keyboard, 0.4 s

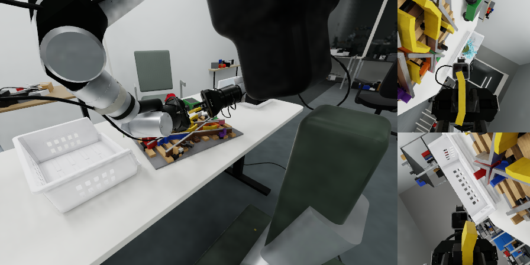R -11 288 745, -90 22 -38, 36 87 -34, 16. L -53 280 674, 36 24 90, -33 -87 36, 22. Camera 447, 0 48 88, 100 0 0

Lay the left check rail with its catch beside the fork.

R> a1 s1 e1 x16 L> d1 w3 l1 x1
